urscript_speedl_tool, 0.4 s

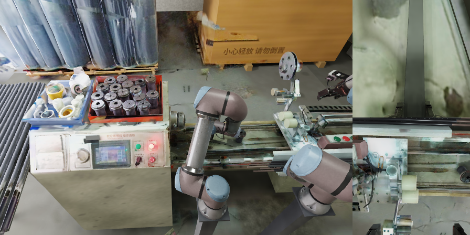R 800 705 838, -2 88 48, -100 1 -6, 87. L 271 1257 992, 0 100 0, -27 0 -96, 28. Camera 1288, 0 71 70, 100 0 0

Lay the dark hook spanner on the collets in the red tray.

speedl(in_tool([0.000, 0.000, 0.000, 0.00, 0.00, 0.00]), a=5) # right
rq_move(2) # right
speedl(in_tool([-0.002, 0.001, -0.045, 0.00, 0.00, 0.00]), a=5) # left
rq_move(255) # left
